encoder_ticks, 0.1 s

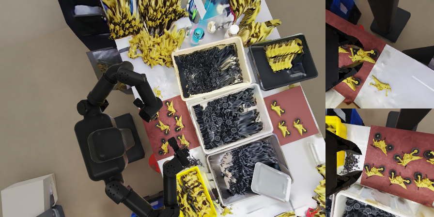R joints -90 -60 93 -131 3 58 82, 408 -212 93, 8 0 -100, 97 23 8, 57. L joints 55 157 50 -120 -42 -49 -31, 311 102 35, 8 3 -100, 87 48 9, 50. Camera 343 -13 1511, 3 8 -100, 94 -34 0
1020,1369,3101,555,2082,2708,2985,57,2676,3836,2621,688,1565,1487,1691,50

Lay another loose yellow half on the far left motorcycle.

1020,1369,3101,555,2081,2708,2984,58,2685,3831,2616,689,1547,1488,1696,39
